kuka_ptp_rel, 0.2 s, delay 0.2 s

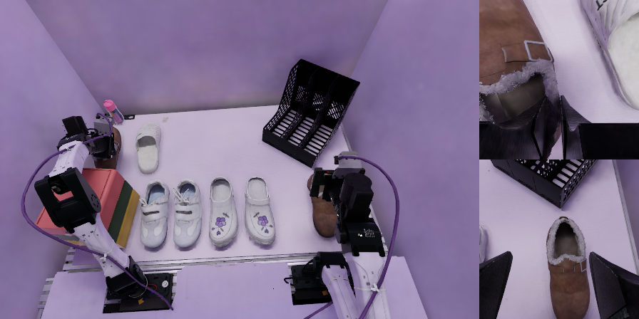R joints -4 34 43 -32 1 0, 243 -323 230, 91 -8 -40, -8 -100 1, 82. L joints 22 122 98 -31 19 30, 497 466 87, 63 -8 -77, -22 -97 -7, 14. Camera -100 -49 924, 53 0 -85, -5 -100 -3

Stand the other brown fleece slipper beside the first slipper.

L: PTP_REL {A1 0.02, A2 0.06, A3 0.14, A4 -0.26, A5 0.13, A6 0.32}
L: GRIP(0.0)
